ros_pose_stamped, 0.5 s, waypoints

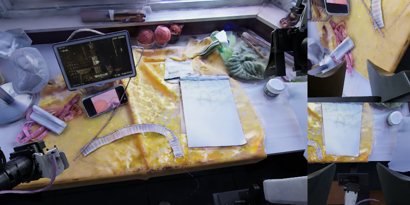R 275 -373 311, 50 1 -86, -1 -100 -2, 87. L 203 275 128, 61 -42 -67, -78 -23 -58, 44. Camera 1 0 711, 49 -8 -87, -13 -99 2
right_pose: {position: {x: 0.2751, y: -0.3727, z: 0.3110}, orientation: {x: -0.966, y: 0.008, z: -0.260, w: 0.007}}
right_gripper: {position: 0.0870}
left_pose: {position: {x: 0.2032, y: 0.2751, z: 0.1284}, orientation: {x: -0.673, y: 0.619, z: -0.401, w: 0.059}}
left_gripper: {position: 0.0439}

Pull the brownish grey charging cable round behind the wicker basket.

left_pose: {position: {x: 0.1787, y: 0.2299, z: 0.0688}, orientation: {x: -0.437, y: 0.795, z: -0.415, w: 0.066}}
left_gripper: {position: 0.0337}
